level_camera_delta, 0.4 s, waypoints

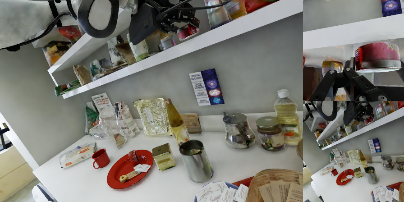R 148 -43 535, 65 62 44, -55 -2 84, 66. Camera 477, -10 25 96, 93 37 0

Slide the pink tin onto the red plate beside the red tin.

R428499436502530500460
